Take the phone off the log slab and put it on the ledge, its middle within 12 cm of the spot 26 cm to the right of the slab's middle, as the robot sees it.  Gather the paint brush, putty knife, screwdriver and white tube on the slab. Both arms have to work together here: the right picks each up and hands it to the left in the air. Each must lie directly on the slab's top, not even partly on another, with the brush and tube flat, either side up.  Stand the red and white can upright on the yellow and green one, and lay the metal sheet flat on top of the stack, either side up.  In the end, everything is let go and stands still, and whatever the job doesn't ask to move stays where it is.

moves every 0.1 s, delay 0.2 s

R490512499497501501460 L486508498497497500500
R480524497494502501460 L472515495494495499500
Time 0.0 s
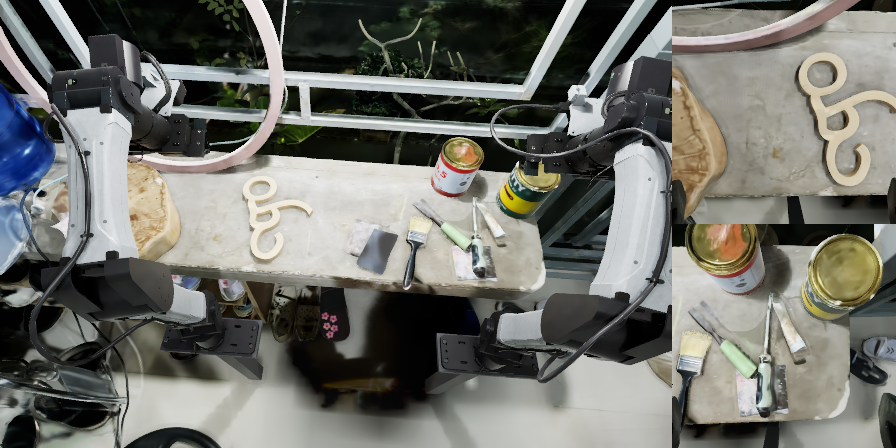C560 R596634360504588548600500492098 L425636375505589545600498494098

R465540495490505502463 L453526492489491498500
R458545494489509501481 L443534491487490497500
R455549492488512501491 L437538490486490497500
R456552493488515501500 L437538489485491497500
R456554493488517501500 L436537489486492497500
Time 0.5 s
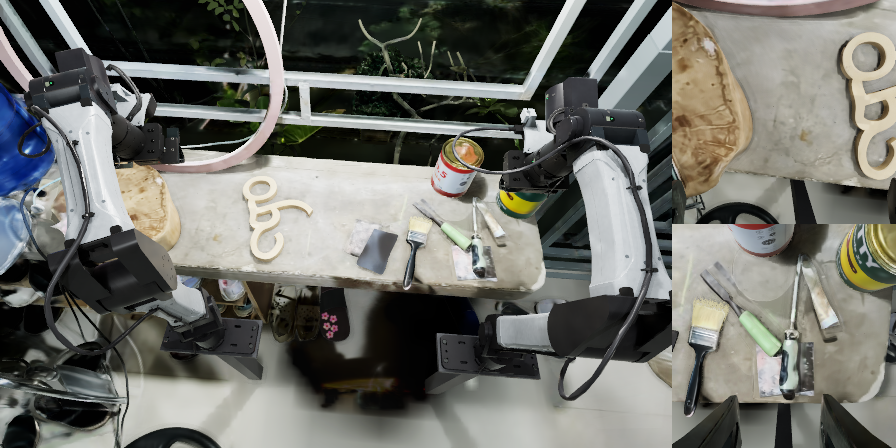C560 R580652358500595531600501495040 L405646372499595532599497512098

R455557495486517502500 L435536489486491498500
R455558495485517502500 L432533489486491499500
R454557495486516502500 L430529491487490501500
R459550495488514502500 L436524492488491502500
R463543494489513502500 L444520492489492502500
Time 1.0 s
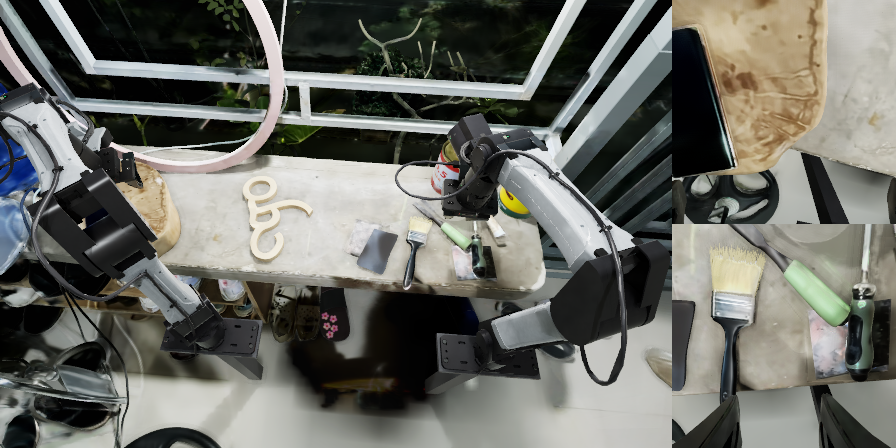C560 R560676355502599510599499484040 L377664367503599510595494530098

R471530495492511502500 L458512494493494503500
R477522496494509503500 L468507495495496503500
R486512498497507502500 L481500498498498503500
R492506499498505502500 L488496500499499503500
R495503499499503502500 L493495500
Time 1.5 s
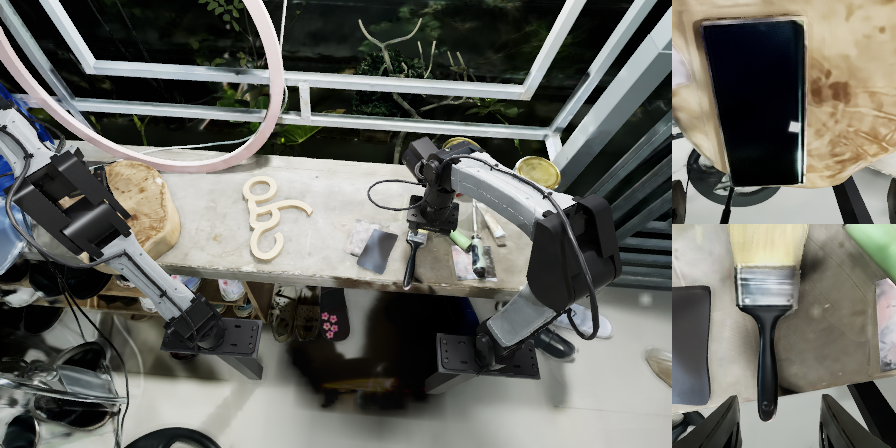C560 R549688354502600499597498474040 L362673365503600499592498538098

R496502500 L494495500
R496502500 L494495501
R497502501 L495496501
R498502500 L496497501
R498502500 L497499500
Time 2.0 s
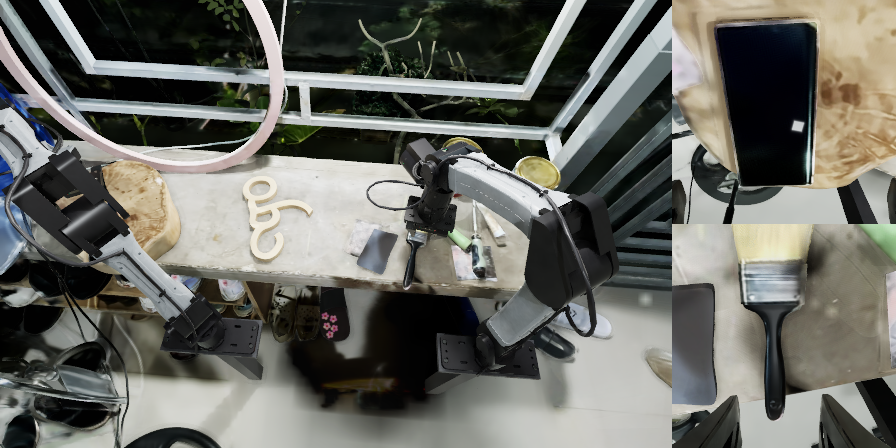C560 R549689354501600498596499473040 L361672365501600499592499538098

L498499500
hold
hold
hold
R499514498 L499515497
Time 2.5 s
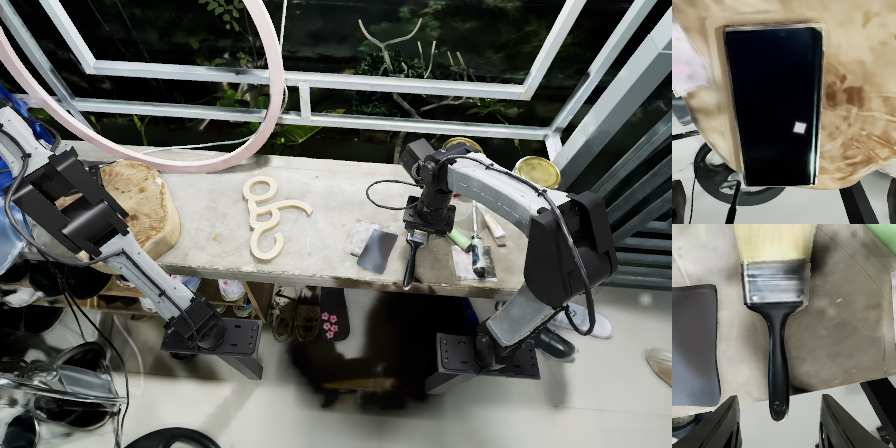C560 R548689354500600498596499472040 L360671365500600499592500538098

R498528497 L498531494
R498538494 L501546490
R499542493 L504548488499500498500
R500535494 L505538491
R502528495 L506530494
R501519498 L506522496
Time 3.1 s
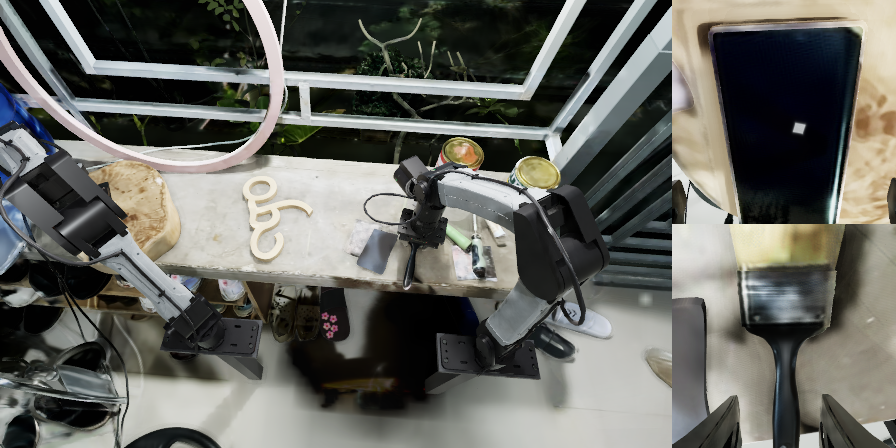C560 R547704353500600499596500472040 L359689363502600498592499540098

R501516499 L506519497
R501509499 L505511497
R501504499 L505506498
L505504498
L505504498
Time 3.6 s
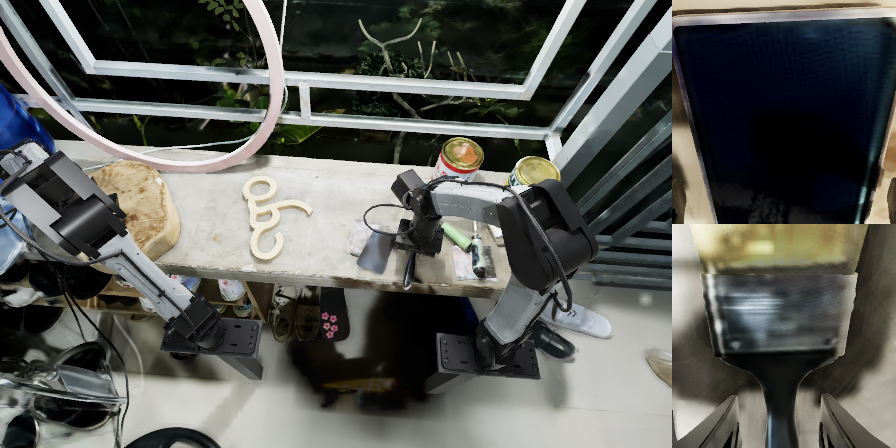C560 R547710352500600498596499472040 L359694362501600498592500539098

L505504498
L504504498
L504502498
L502499500
hold
hold
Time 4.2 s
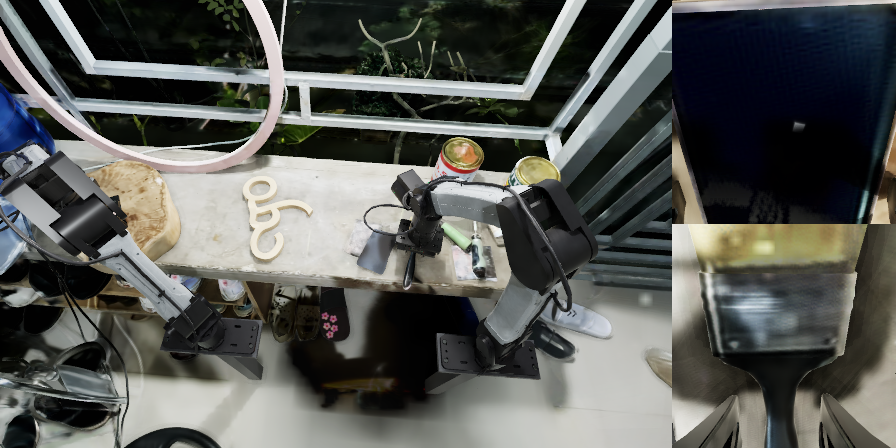C560 R547710352500600498596499472040 L360696362502600498592499539098

hold
hold
hold
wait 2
R500500501501500499466 L500499500500499500462
R500500501501500499466 L500499500500499500462
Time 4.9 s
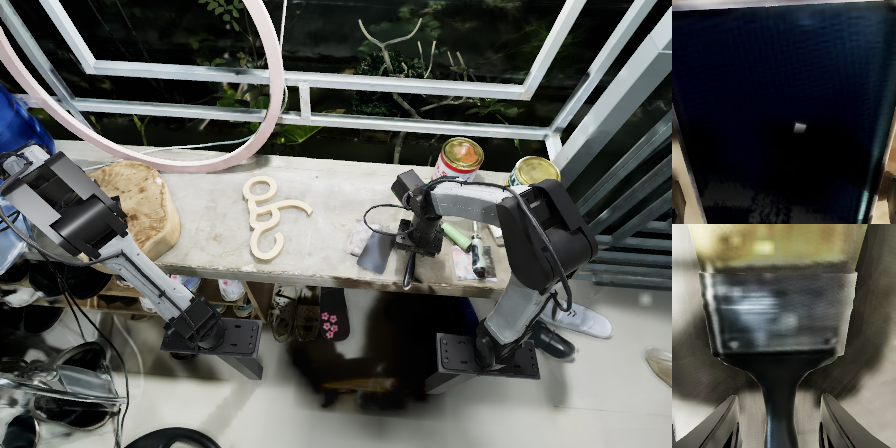C560 R547710352500600498596499472040 L360696362501600498592500539098

R500500501500500499487 L500499500500499500482
R501499500500500499492 L500499500500500500484
R501499500500500500492 L500499500500500501484
R501499501500500500492 L499499500500499501484
R500499501
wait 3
R500491501 L502485501
R500483501 L504470502
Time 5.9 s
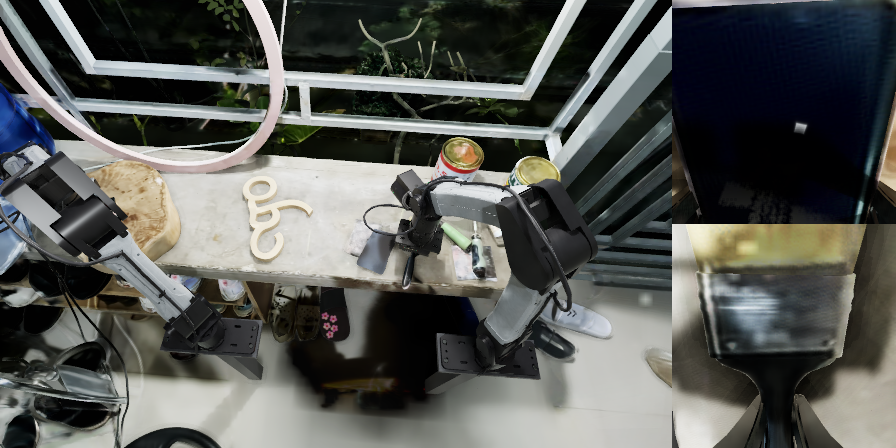C560 R547710352500600498596499472015 L360696362502600498592499539077

R499468503 L523465511
R496456507505501503490 L537464524504501505490
R483450514508502507490 L556473532505501504490
R472450519509504509490 L569486528
R460459519508505510490 L572496525501497499490
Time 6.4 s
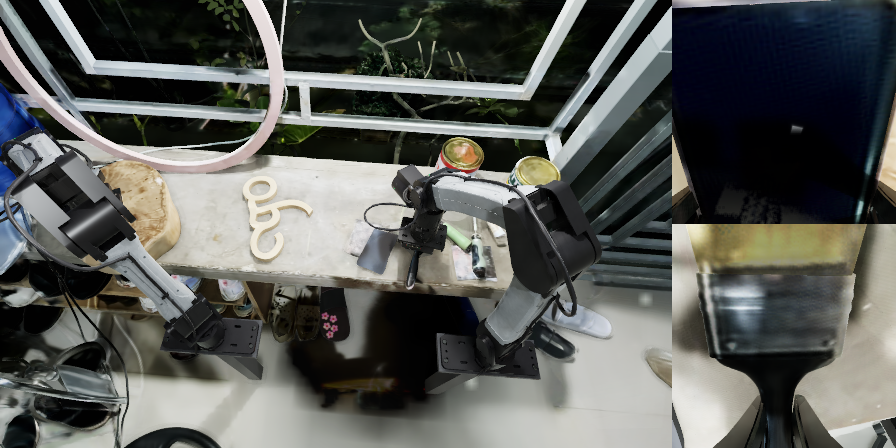C560 R548701351502600495596496472015 L372686366499600498593501537077

R453465517506505511490 L572499525500495499490
R450470515504506511490 L572497526501494499490
R450475514502506510490 L571496526501494500490
R450476513502507509490 L564500524502493500490
R450475514502507509490 L558504521502493499490
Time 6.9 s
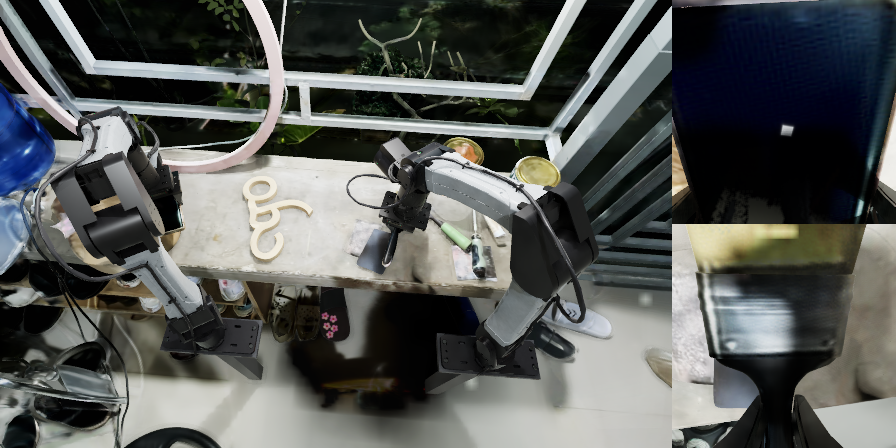C560 R530688359492600504594509468015 L403686375500600496594502535077

R450474514502507509490 L540517515501493499490
R450475514502507510490 L526528511501494499490
R452476513501507509490 L513539505499495499490
R453476512501506509490 L507546501498497499490
R457478511501505509490 L504544499497499499490
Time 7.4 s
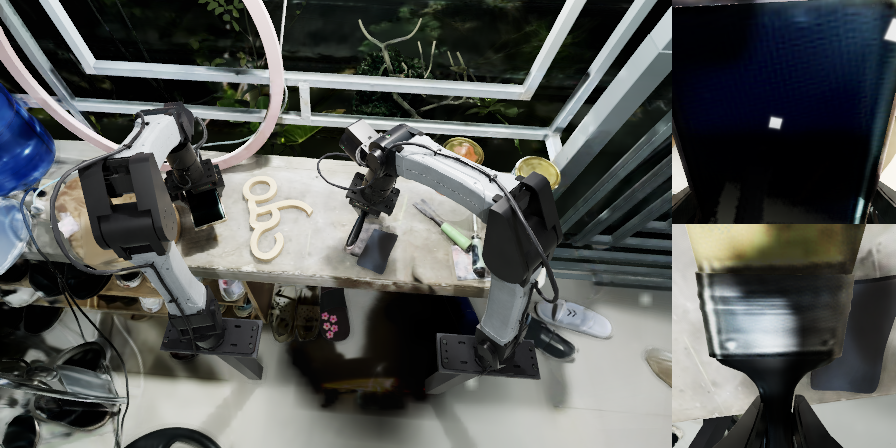C560 R511680365484598508591518463015 L419692381499600500592501540077

R461479510501505508490 L504539498496501499490
R468482507501504507490 L504529500496501499490
R472484506501504506490 L503524501497501499490
R480487503500503505490 L503521501498501499490
R484489503500502504490 L504520500498502499490
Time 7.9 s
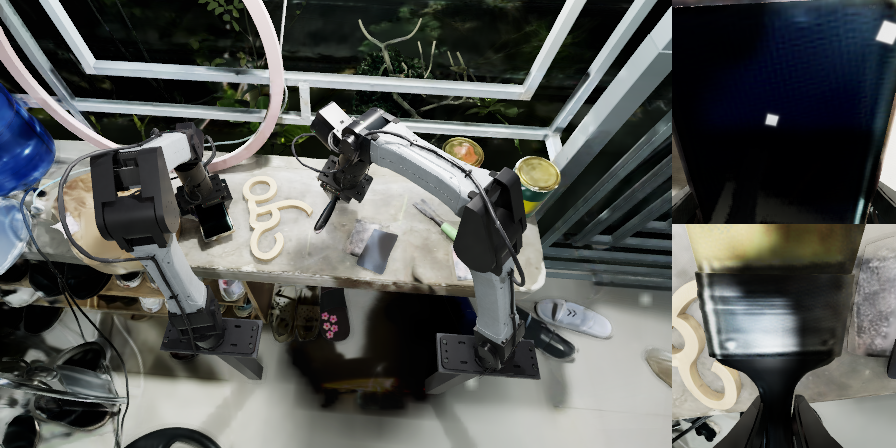C560 R497674370477597512587526459015 L419705381499600499591501542077

R489492501500501503490 L504516500497502499490
R492494500 L504512500497502499490
R494495499 L503509501498502499490
R495495499 L503508502
R495495499 L503508502
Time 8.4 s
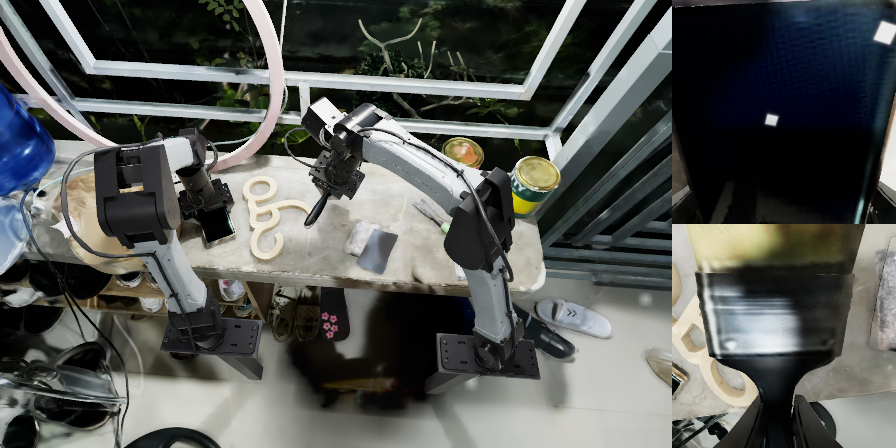C560 R494672371476596513586527457015 L419708381499600499591501542077

R496495499 L503508501
R496496499 L503506501
R498497499 L502503502
R499498499 L501501502
R499500499 L500500502
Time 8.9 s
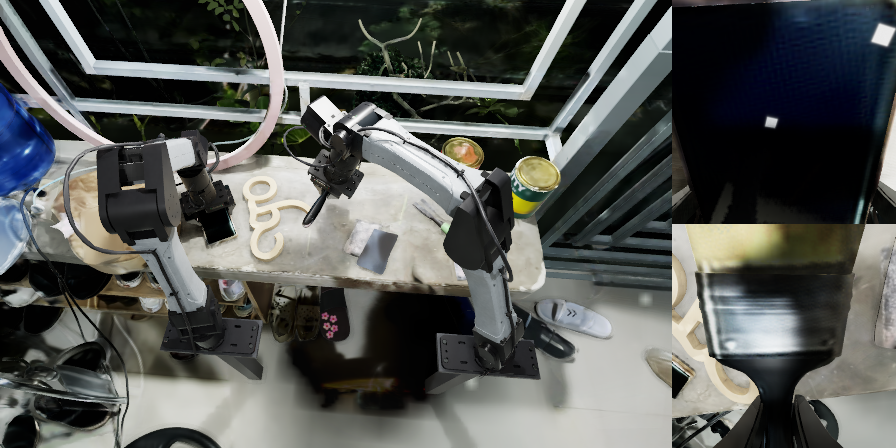C560 R493671371474596513586529457015 L420710380499600497591502541077

L500499502
L500499502
L500499502
L500499502
L500499502
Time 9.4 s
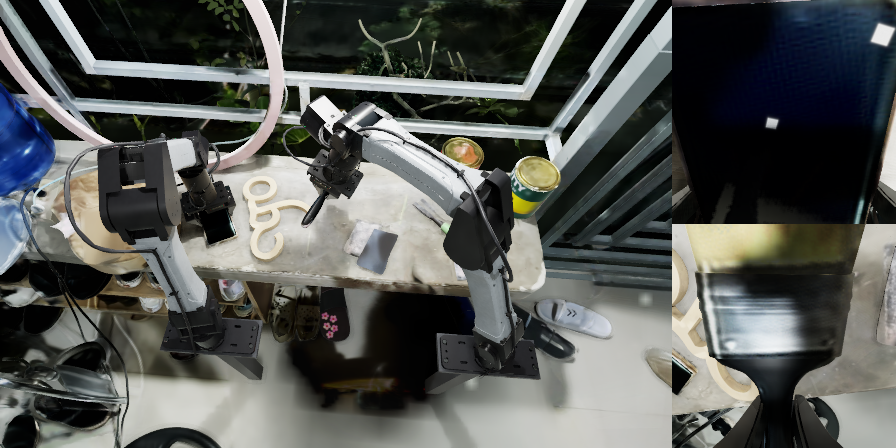C560 R493671371474596513586529458015 L420710380499600497591502541077

L500499502
L500499502
L500499502
L500499502
L500499502
L500499502
L500499502
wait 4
L500500500500499500514
L500500500500500500512
L500500500500500500509
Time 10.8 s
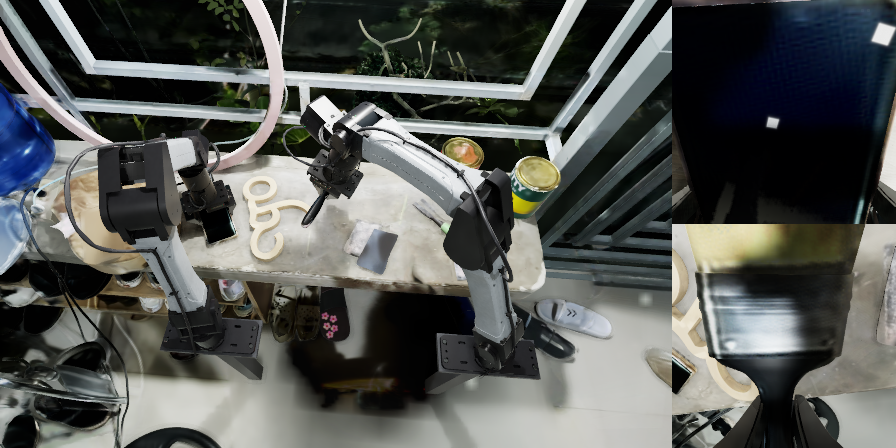C560 R493671371474596513586529457015 L420710381499600498591501540079

L500501498
L500501497
L500501498
L500489498
L500476497
L500456500
L500440503
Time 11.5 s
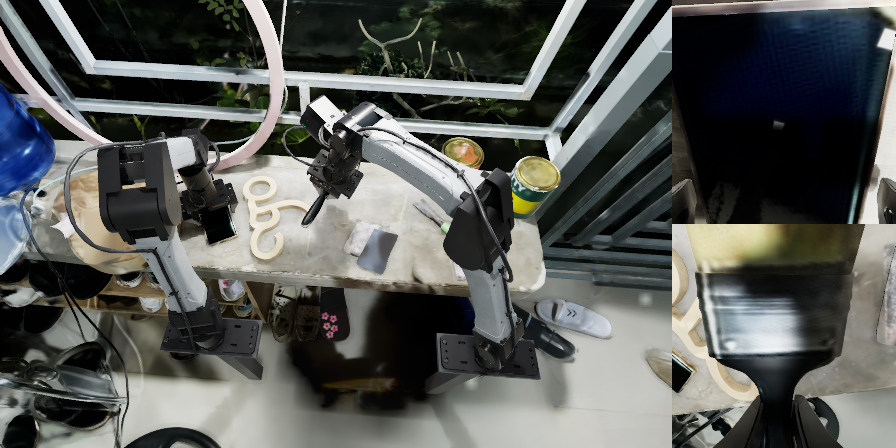C560 R493671371474596513586529457015 L420708381500600496591502540089

L510430501509505502500
L521429495514510504500
L535436484517517506500
L542442479519521508500
L545451471519523509500
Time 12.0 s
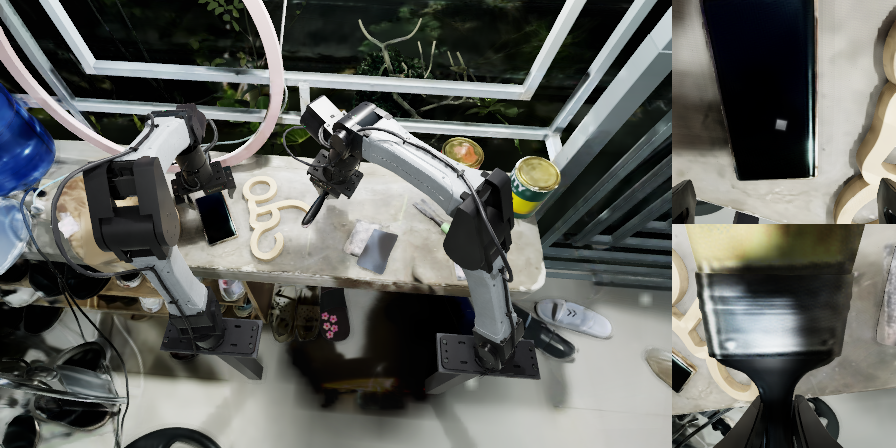C560 R493671371474596513586529457015 L428684379499600506595500531089

L544461464516523511500
L544469462516522512500
L544473463517521512500
L544481463518519513500
L544486464520518513500
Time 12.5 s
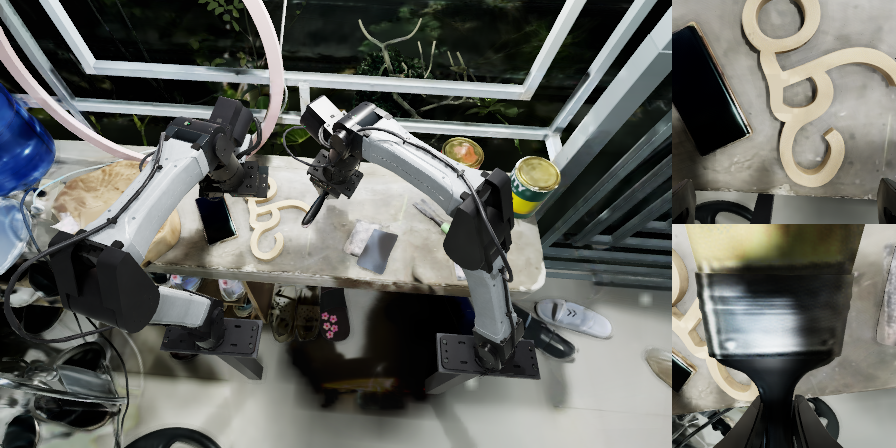C560 R493671371474596513586529457015 L454664367500594535599504490089

L542494467520516512500
L540497472521513511500
L533498480521509509500
L527500486519507508500
L516502494516503507500
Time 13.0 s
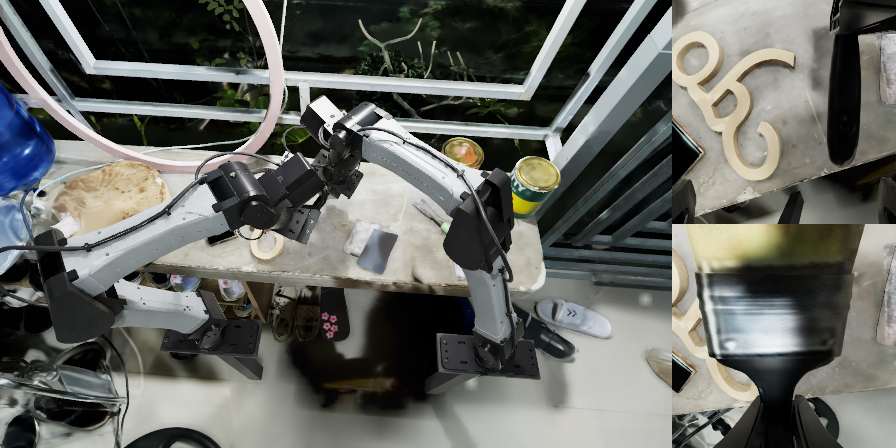C560 R493671371474596513586529457015 L479659350507583555588520458089

L509502498513501506500
L500502502509498504500
L495502504506497503500
L493502505505496503500
L493503505504497503500
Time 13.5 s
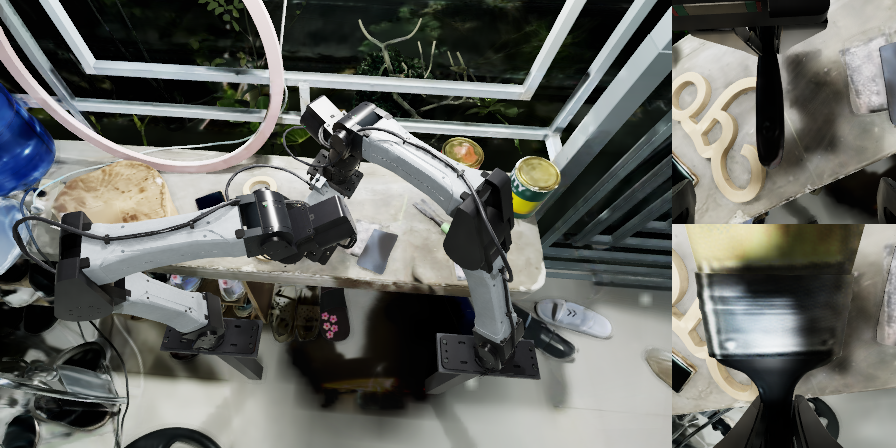C560 R493671371474596513586529457015 L486659347508577564584529454089

L493504504503497503500
L493503504503497502500
L494503503503498502500
L496502502
L498500501
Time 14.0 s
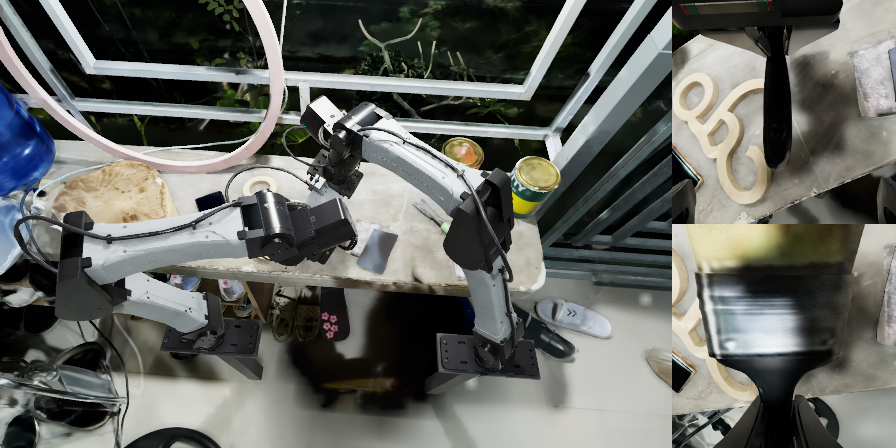C560 R493671371474596513586529457015 L485660348505575566584532457089

hold
hold
hold
hold
L501507508499500500460
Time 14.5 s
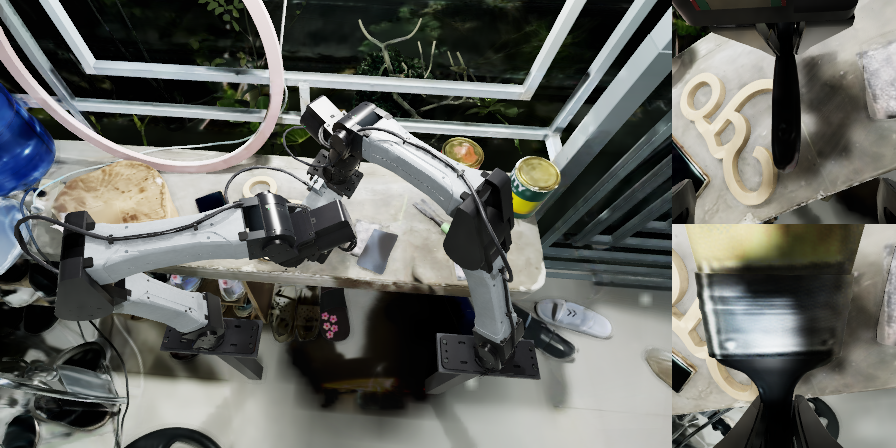C560 R493671371474596513586529457015 L484660348504574567585533458089

L502514516500500499460
L501520521499501501477
L499524522498502504495
L499522519497503505500
L500521515496503506500
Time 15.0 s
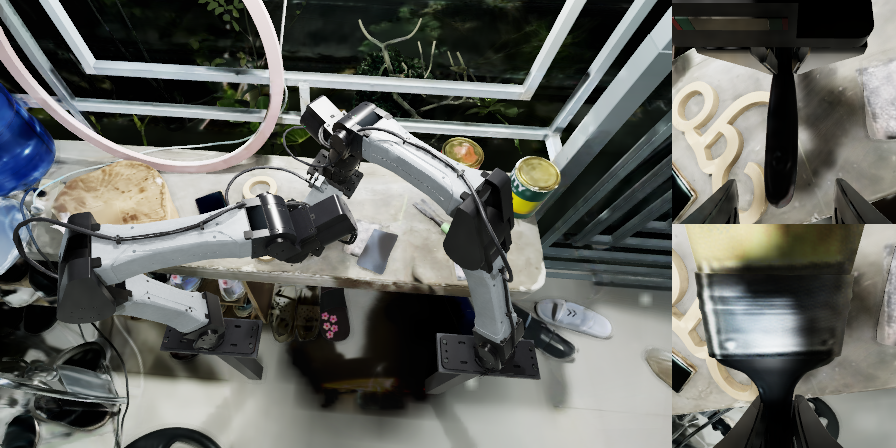C560 R493671371474596513586529457015 L486664354507572569587529461045

L500515508496503505500
L500510503497503503500
L500506501497503502500
L499505501497502502500
L499503501498502501500
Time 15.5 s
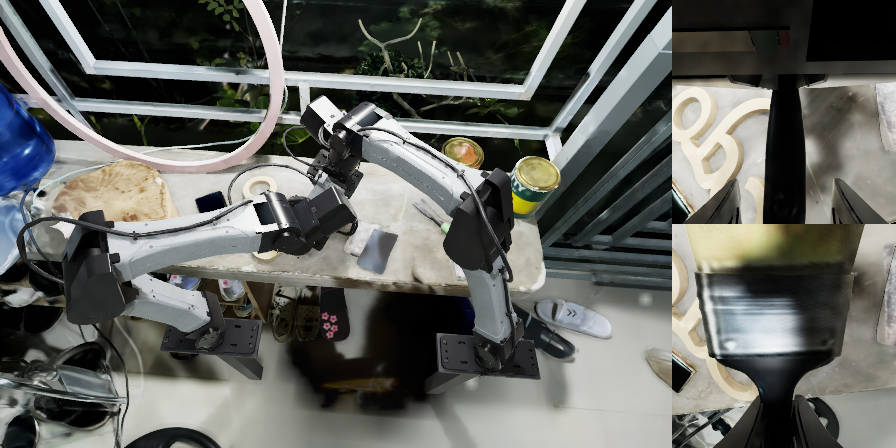C560 R493671371474596513586529457015 L486669358505573568585532459045

L500503501
L500503500
hold
hold
L500500500499500500464
